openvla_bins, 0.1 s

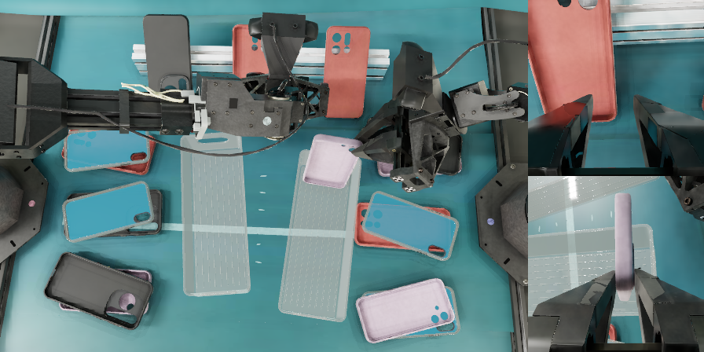R 138 -43 660, -72 21 66, 17 -87 46, 11. L 17 -144 767, 1 -34 94, 100 7 1, 28. Camera 790, -2 -28 -96

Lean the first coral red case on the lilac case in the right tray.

128 128 128 128 128 128 0 128 128 128 128 128 128 106
